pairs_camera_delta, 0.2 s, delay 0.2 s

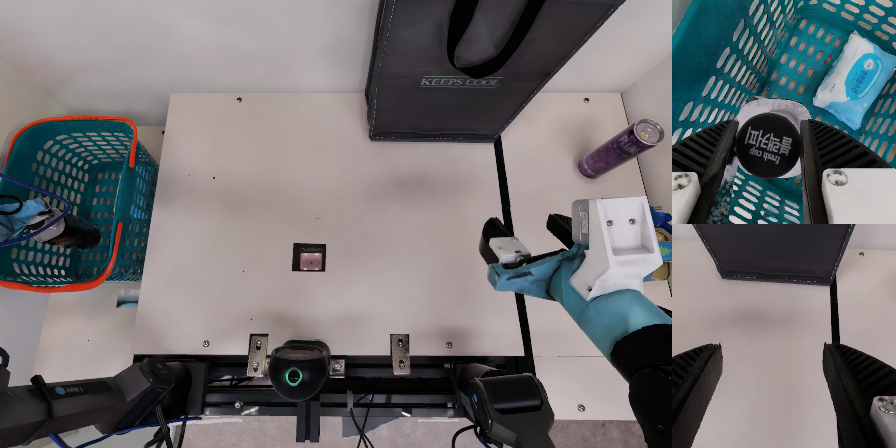R 245 4 443, -4 -51 86, 100 -7 1, 67. L -593 -8 670, -19 -13 97, 88 -46 11, 38. Camera 863, -1 -27 -96

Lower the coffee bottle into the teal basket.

R: grip=+1 | L: position x=-3 y=+9 z=+35 rotation rx=+0.3 ry=-0.6 rz=+0.0 grip=-38
